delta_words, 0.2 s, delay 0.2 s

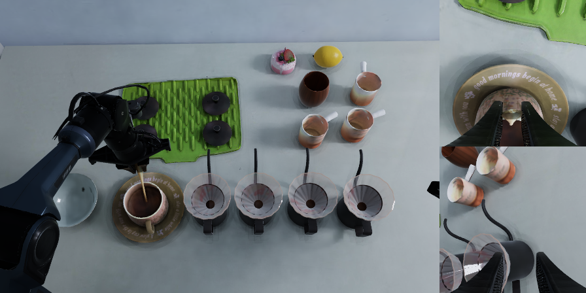R 379 680 236, -30 76 57, 83 51 -24, 27. L -213 760 334, 1 100 -3, 99 0 17, 17. Camera 862, -4 90 44, 100 4 0

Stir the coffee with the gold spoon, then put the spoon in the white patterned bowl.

R open 1 L right 1 up 17 near 7 tipaway 8 cw 1 tipleft 1 close 17
